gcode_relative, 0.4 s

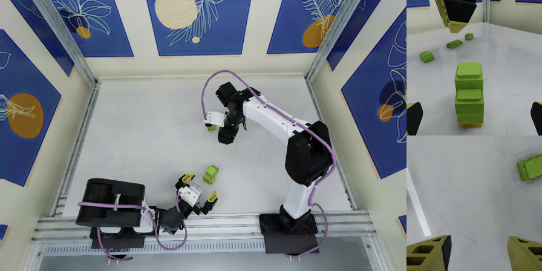R 328 -90 114, 9 20 -98, 97 -24 4, 49. L 130 -2 96, 78 -61 -13, -62 -78 -1, 92. Camera -112 -6 851, 51 0 -86, -2 -100 -1

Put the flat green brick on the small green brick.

T1 G91 G1 X52.9 Y-22.7 Z-10.1 A-4.0 B-0.6 C9.7 S49.8
T2 G91 G1 X0.1 Y0.1 Z0.0 A0.0 B0.0 C0.0 S93.0
